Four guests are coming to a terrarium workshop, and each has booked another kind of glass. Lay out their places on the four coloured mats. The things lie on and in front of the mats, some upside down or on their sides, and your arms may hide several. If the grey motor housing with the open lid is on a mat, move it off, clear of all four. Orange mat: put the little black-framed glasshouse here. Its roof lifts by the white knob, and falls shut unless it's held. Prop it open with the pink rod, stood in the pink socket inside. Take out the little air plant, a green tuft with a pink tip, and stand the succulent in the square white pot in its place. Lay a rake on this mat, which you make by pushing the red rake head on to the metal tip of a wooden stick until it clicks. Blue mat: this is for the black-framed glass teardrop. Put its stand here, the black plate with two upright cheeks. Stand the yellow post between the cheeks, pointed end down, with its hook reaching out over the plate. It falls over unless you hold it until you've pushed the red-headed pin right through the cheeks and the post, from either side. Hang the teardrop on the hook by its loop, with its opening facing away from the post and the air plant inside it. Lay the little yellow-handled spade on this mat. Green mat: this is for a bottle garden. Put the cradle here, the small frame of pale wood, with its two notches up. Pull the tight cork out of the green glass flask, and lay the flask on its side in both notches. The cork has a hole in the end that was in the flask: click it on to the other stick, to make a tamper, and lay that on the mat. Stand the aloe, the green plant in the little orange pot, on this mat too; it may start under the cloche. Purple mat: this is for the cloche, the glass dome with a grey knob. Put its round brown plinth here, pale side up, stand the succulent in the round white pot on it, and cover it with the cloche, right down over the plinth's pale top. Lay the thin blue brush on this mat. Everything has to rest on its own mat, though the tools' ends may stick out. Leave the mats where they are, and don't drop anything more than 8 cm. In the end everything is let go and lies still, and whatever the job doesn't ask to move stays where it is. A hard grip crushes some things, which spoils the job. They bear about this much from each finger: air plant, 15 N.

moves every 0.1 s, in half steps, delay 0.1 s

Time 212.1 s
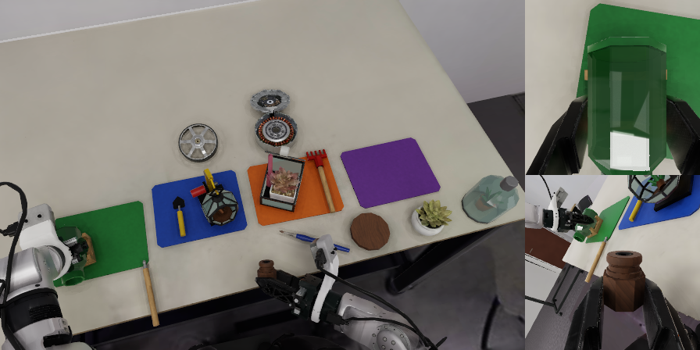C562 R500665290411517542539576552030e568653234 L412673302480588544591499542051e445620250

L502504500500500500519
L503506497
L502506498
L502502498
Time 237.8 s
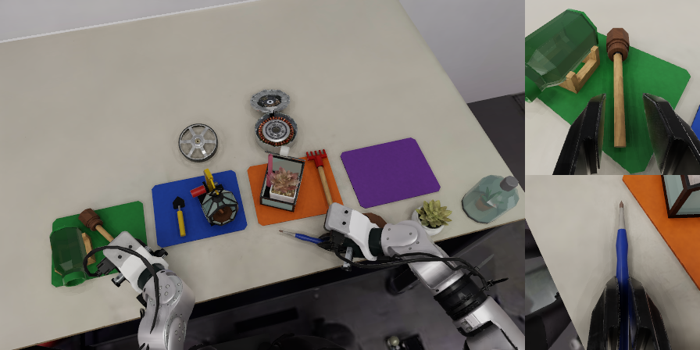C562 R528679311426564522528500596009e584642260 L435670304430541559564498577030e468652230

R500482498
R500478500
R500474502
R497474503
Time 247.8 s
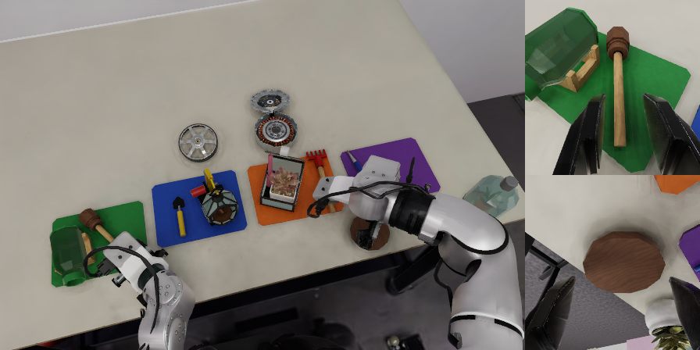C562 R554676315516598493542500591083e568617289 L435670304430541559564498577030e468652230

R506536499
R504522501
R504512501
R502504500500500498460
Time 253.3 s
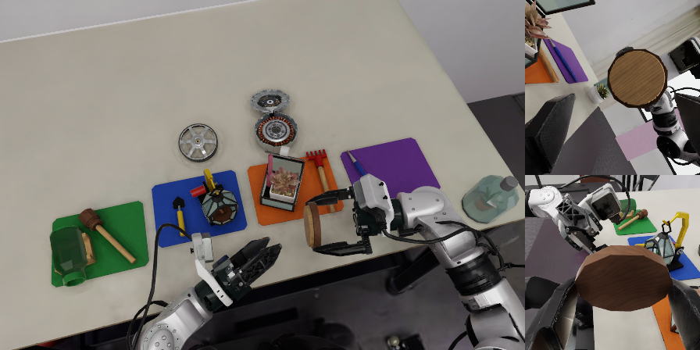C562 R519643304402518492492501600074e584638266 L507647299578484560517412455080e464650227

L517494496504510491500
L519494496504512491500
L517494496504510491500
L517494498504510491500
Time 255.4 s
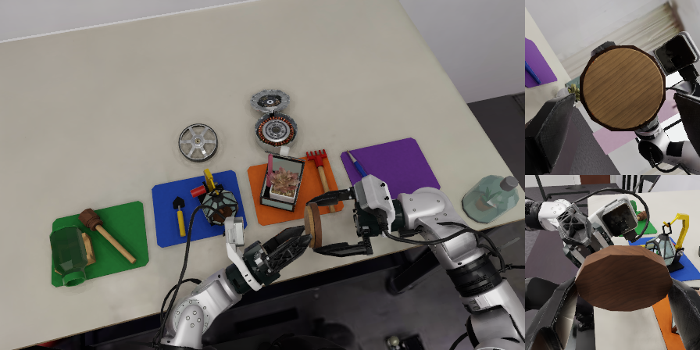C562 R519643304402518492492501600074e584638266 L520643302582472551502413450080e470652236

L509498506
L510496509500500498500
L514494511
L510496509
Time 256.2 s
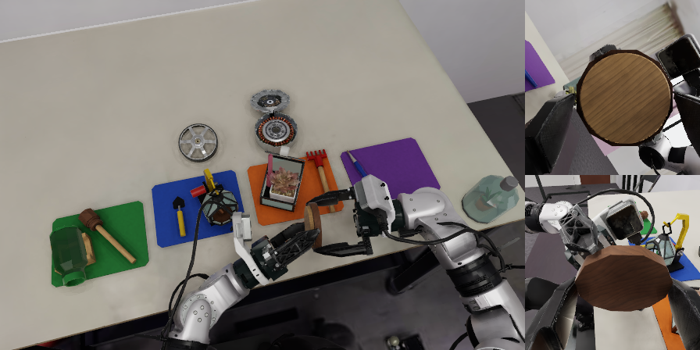C562 R519643304402518491492501600074e584638266 L522642304582472551501413450074e472652238

L502498500500500500460
L502498500500500500460
L502498500500500500460
hold
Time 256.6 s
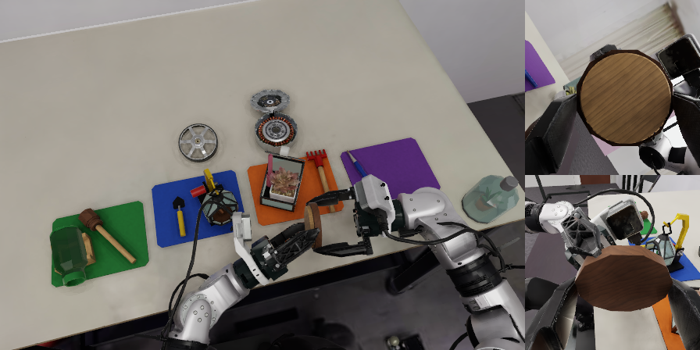C562 R519643304402518491491501600074e584638266 L522642304582472551502413450074e472652238

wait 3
R498500500500500500514
R498500500500500500510
R498500500500500500509
hold
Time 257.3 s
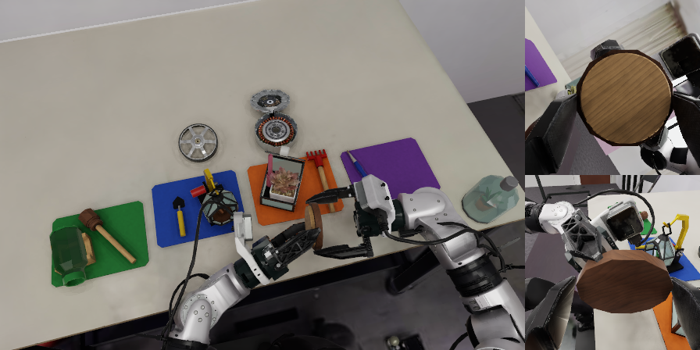C562 R519642304402518492492501600082e584638266 L522643304582473551503413451074e472652238

hold
hold
hold
hold
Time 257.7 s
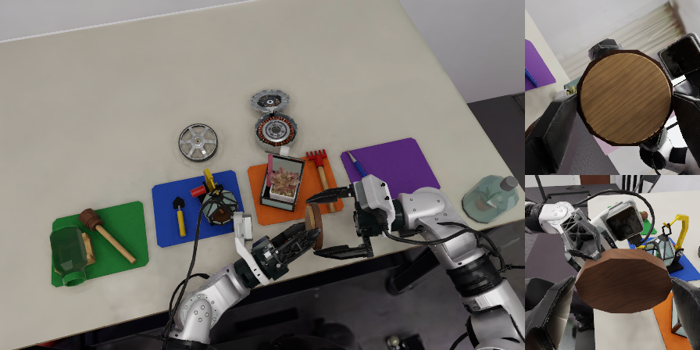C562 R519642304402518492492501600083e585638266 L522642304582473551502413450074e472652238

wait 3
R508496502
R516490502
R524484503 L502510502501502513490
R528480504 L503518503504506526490
R526482504 L505526503506508538490
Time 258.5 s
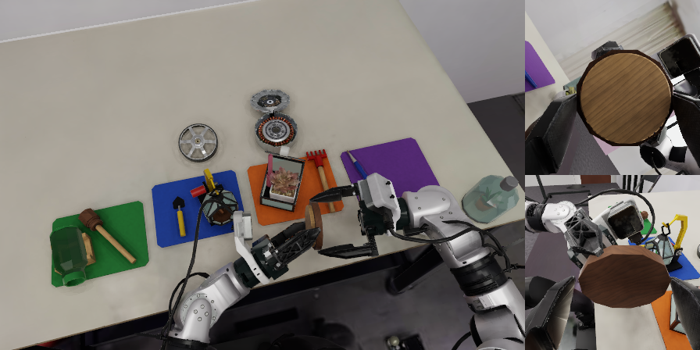C562 R522641304402518491491501600083e586637266 L522642305583475549505414449074e471652239

R526482504 L508532502505510540490
R539478509500506502500 L508532502505510540490
R553474512500508502500 L505532503505508540490
R566476523500518502500 L503530503504506536490
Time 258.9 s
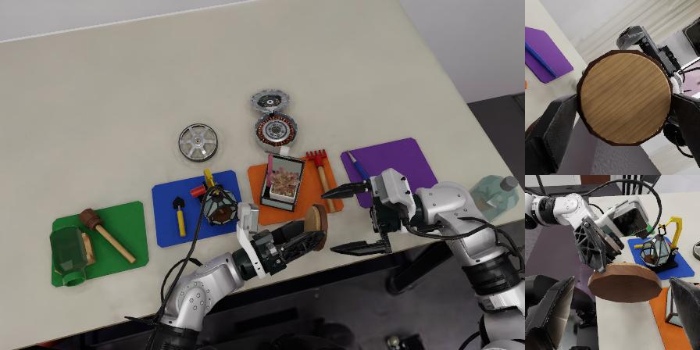C562 R527638305402518493493501600083e588635264 L523646305590493543521419445074e468649243

R575478532502526502500 L502526502505506532490
R582480537502530502500e530470476 L501522504504504528490
R561482530503522503500e524474485 L499518504503502521490
R561484530502522500500 L499516504504502519490
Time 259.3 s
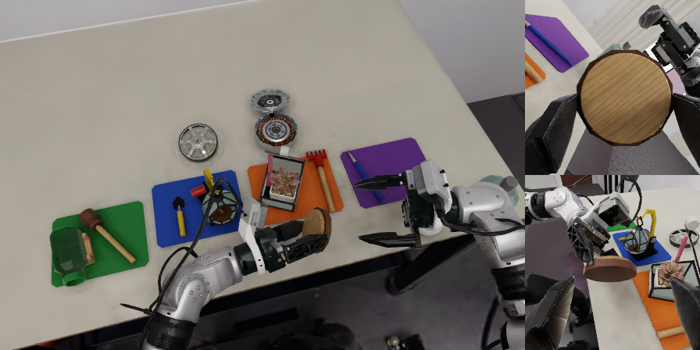C562 R539635309402519506506501600083e592631261 L524649305592506540530424442074e466647246

R566486534502524500500 L499518504505504524490
R581486539500528498500 L499520506504504528490
R561488530502522500500 L497516505503502521490
R563488529500518500500 L497516505504502519490
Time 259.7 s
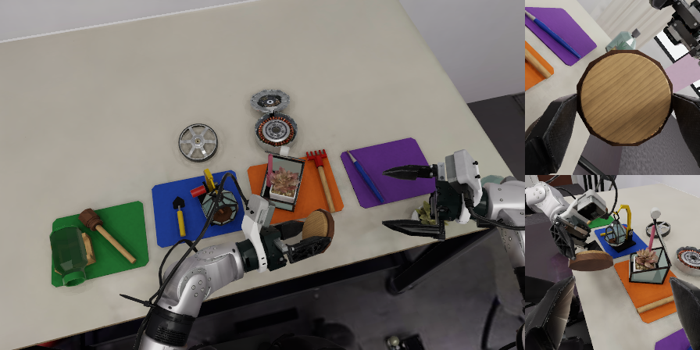C562 R550634315404519519520501598083e594628260 L525652305592516537537430439074e465646248

R569486530500518500500 L497518505505502522490
R584484538500520500500 L496520507504504526490
R564488527500516500500 L494516507503502521490
R538494515500510500500e507478504 L496518507504502526490
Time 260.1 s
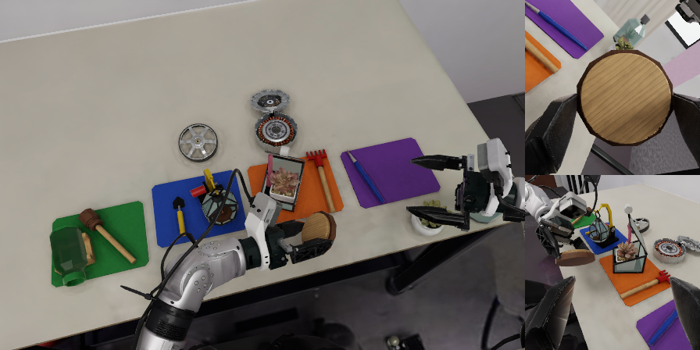C562 R561632320406518528529502596083e595626261 L525654305590526534543436436074e464644251

R518498504e509480496 L496524509507502532490
R508498502 L496526509508506539490
R506500501 L494530509507506541490
R508498502 L494532509507506541490
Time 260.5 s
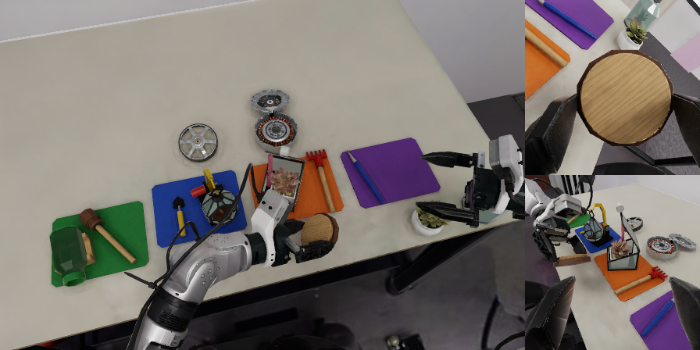C562 R561632320406518528529502596083e596624262 L526658306585542531551448431074e464641256

R508498502 L493532511509506541490
R506498501 L495528511509506541490
L493528511509504541490
L493530513507504541490
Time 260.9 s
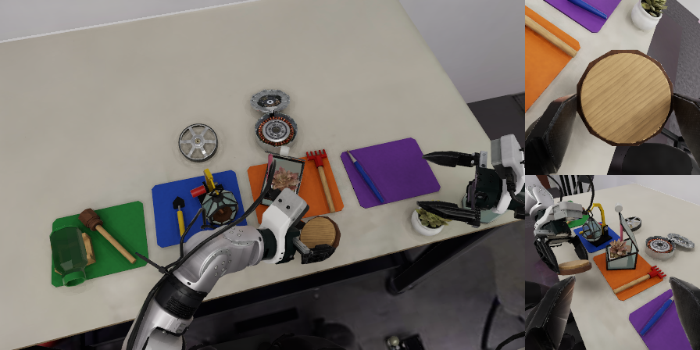C562 R562632321406518529530502595083e596623262 L527661306577557529556462426074e466638260

Re505488497 L491528514509504541490
Re505486497 L490528516509504541490
L489530514509504541490
R498504500 L488530516509504543490
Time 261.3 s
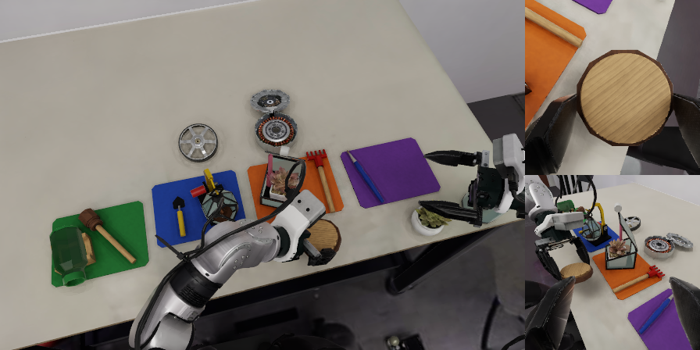C562 R562632320406518529530502596083e596622261 L528665307565571527558478421074e469635265

L488528518509502541490
L485530519509502541490
L486534517510502539490
L484534517508500528490
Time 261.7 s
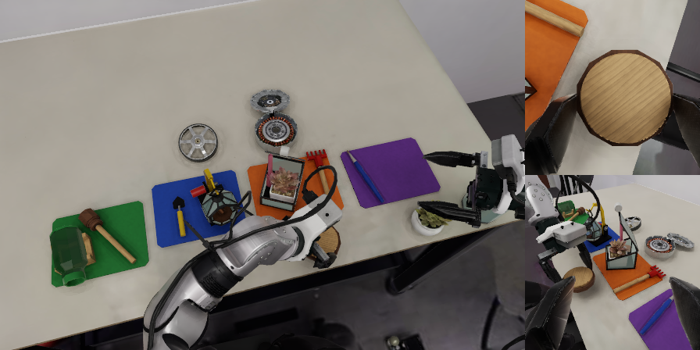C562 R562632320406518529530502595083e596622261 L528670307549583527556494418074e474632269

L484530517505496515490
L486520517505494507490
L490516516505496503490
Re504488499 L493512515504496501490
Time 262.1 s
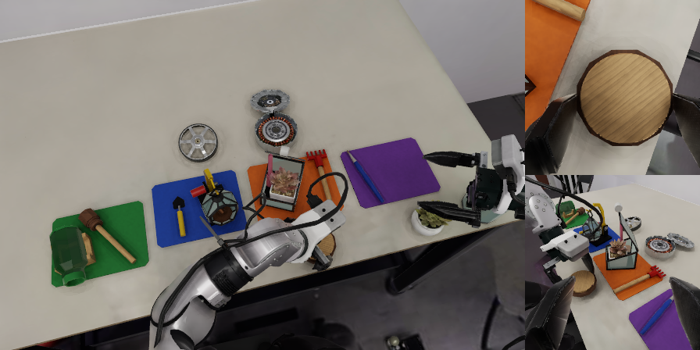C562 R562632320406518529530502595083e596622261 L527675308543586528557498418074e476632269

Re504486499 L494510515
L493512515504496501490
L491514514503496503490
L491508514505496503490
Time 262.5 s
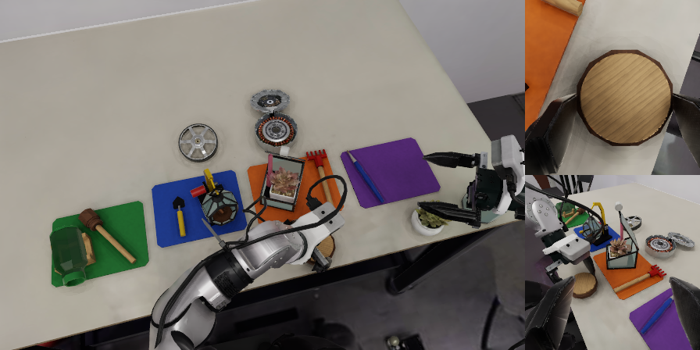C562 R562632320406518529530502595083e597620261 L527678308544586528556498417074e476633269

L491502514505496503490
L493498513504496501490
L493498515504496501490
L493498515504496501514
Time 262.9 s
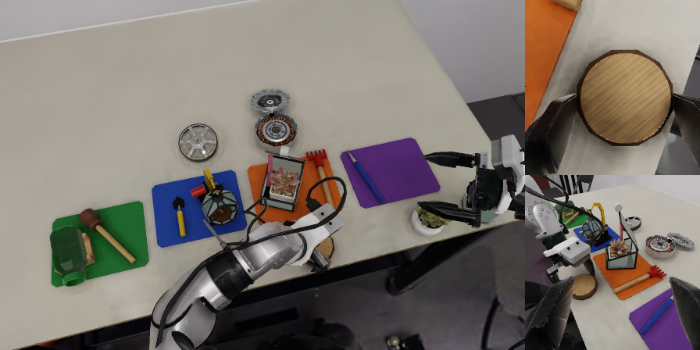C562 R562632320406518529530502595083e597620261 L527678308543586528557498418074e476633269

L493498515506496501510
L493496511504496501509
L496496507
L497498503
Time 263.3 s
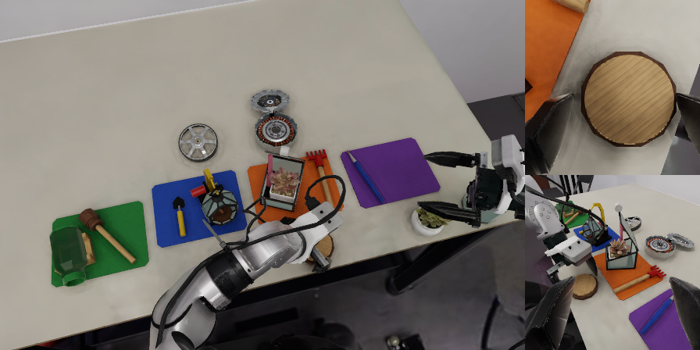C562 R562632320406518529530502595083e597620261 L526678309543585530558499418082e476633269

hold
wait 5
R480520508496502489500 L498490498
R459542517493504478500 L495480495
R449552517492502473500 L495476493
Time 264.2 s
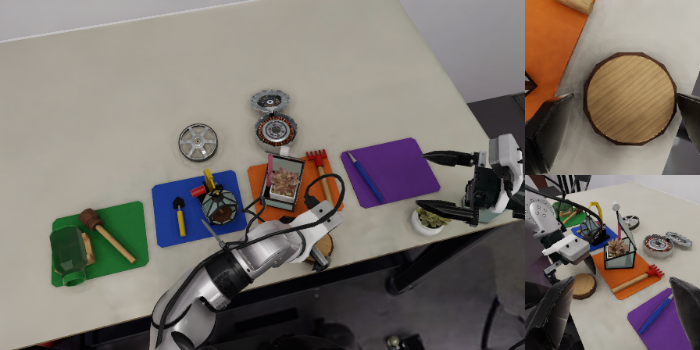C562 R558635323408525530532501595083e596620262 L525676309542585531558501419082e475633269

R446558512488502473500 L494472492
R444564510486502470500 L494466492
R452556505487502475500 L494470492
R455552500487502475500 L474462488504502493500
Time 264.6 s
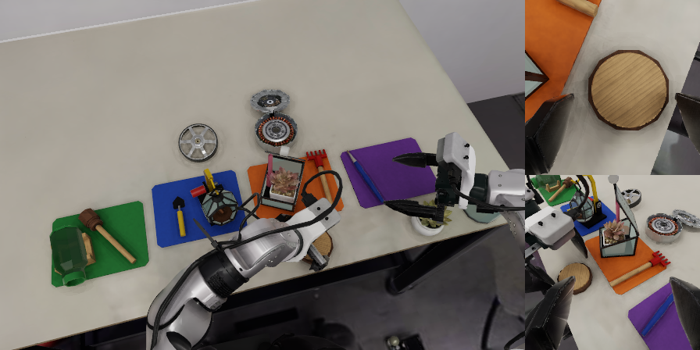C562 R551643325413539530533502594083e596620264 L524672308542585531558500419082e472632268

R458550495487502475500 L454456485509502486500
R457548492487502475500 L444450483512502482500
R460546487489502475500 L452450479512502484500e422480464
R463544483489502475500 L449452480511500486500e427474461
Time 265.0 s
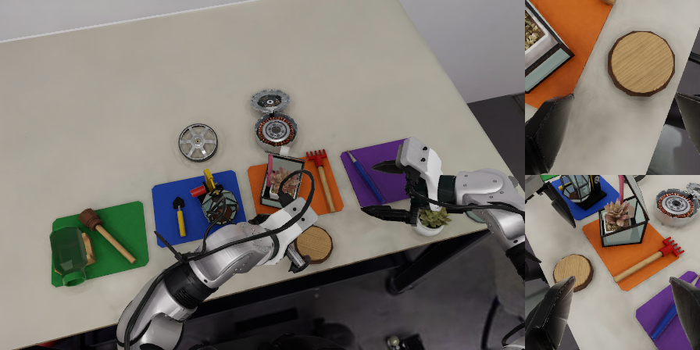C562 R543651324421555529536503593083e594620267 L511664306546580537560503420082e461630262

R464542479489502475500 L442456476509498488500
R475532484492502482500 L469468483507500489500
R476530478492502482500 L465468484503498495500
R475532476492504480500 L455466483498494498500
